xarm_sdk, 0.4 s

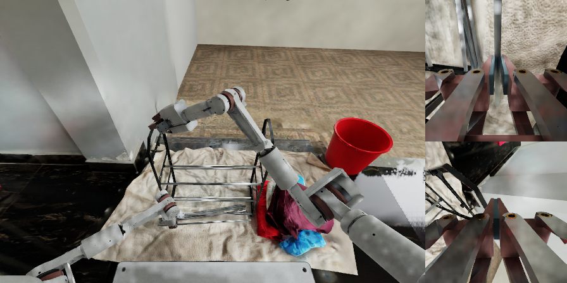R 642 209 596, 43 70 -57, 30 49 82, 0. L 514 182 94, 11 0 -99, -99 -6 -11, 8. Base. Camera 113 1 1051, 71 0 -71, 0 -100 0
right.set_servo_cartesian([642.2, 208.6, 595.8, 124.9, -0.3, 148.4])
right.set_gripper_position(0)
left.set_servo_cartesian([513.8, 182.5, 93.7, -173.8, -0.5, -86.5])
left.set_gripper_position(87)
base.move(0.0, 0.0, 0.0)

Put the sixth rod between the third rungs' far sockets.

right.set_servo_cartesian([642.1, 208.5, 595.6, 124.9, -0.2, 148.2])
left.set_servo_cartesian([512.8, 183.2, 98.4, -173.8, -0.5, -86.5])
left.set_gripper_position(0)
